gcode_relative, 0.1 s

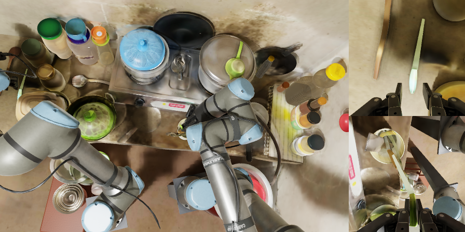R 263 -180 268, -12 48 -87, -97 12 20, 13. L 635 535 77, 0 -1 -100, -12 -99 1, 38. Camera 76 9 1203, 25 -16 -96, -21 -97 11

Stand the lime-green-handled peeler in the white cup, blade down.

T1 G91 G1 X0.6 Y-0.9 Z-9.3 A0.2 B0.1 C0.3 S0.0
T2 G91 G1 X0.0 Y0.0 Z0.0 A0.0 B0.0 C0.0 S37.7
